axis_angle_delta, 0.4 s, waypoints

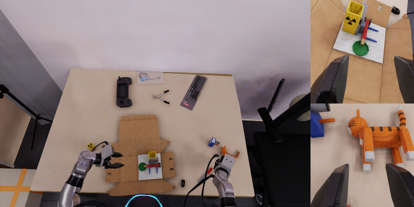R 308 -380 74, 65 -34 -68, -45 -89 2, 38. L 271 136 146, 10 -86 -51, -91 -28 30, 48. Camera 67 -23 1098, 48 1 -87, 5 -100 2

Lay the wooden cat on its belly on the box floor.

right position: 2.7 -2.0 -2.2; rotation: -0.31 -0.95 -0.12 2.5; gripper: 3.7
left position: 0.0 0.0 0.0; gripper: 5.0
